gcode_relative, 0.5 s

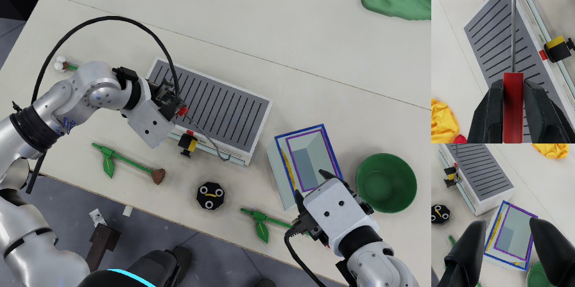R 279 -109 259, 52 64 -57, 85 -46 26, 39. L 324 136 171, 34 -53 -78, -74 36 -57, 17. Camera 135 -28 827, 24 11 -96, 44 -90 0

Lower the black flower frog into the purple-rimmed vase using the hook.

T1 G91 G1 X-18.6 Y43.2 Z25.0 A-1.2 B5.4 C18.8 S39.8
T2 G91 G1 X-11.5 Y-21.2 Z10.4 A5.8 B-12.3 C-16.9 S2.9
